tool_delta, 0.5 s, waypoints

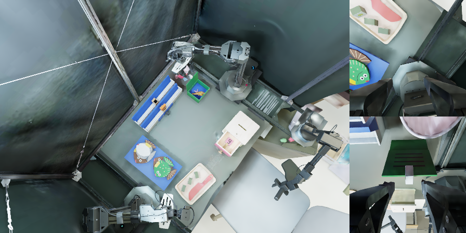R 78 1324 555, 36 88 -31, 65 0 76, 41. L -55 1277 -172, 0 100 -1, -14 -1 -99, 52. Camera 1511, -1 97 22, 100 1 0

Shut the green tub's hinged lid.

R509503525500499499501 L500500500500500499501
